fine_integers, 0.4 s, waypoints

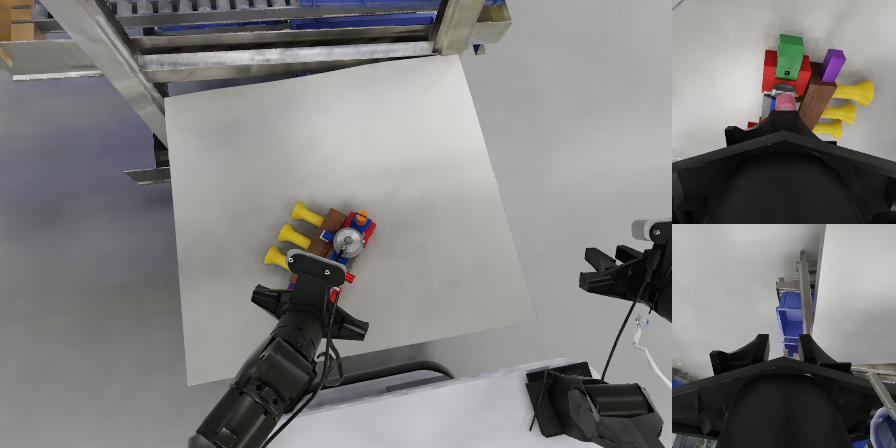R 208 -326 151, 57 -7 -82, 11 99 -1, 32. L 240 88 98, 44 -26 -86, 50 87 -1, 0. Camera 161 84 750, 27 -6 -96, -19 -98 1
20775,-32635,15080,1337,25319,-548,3161,24035,8835,9814,6771,25357,-1906,0

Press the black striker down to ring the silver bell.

20757,-32617,15079,1329,25324,-528,3112,24030,8758,8407,6928,25463,-1847,0
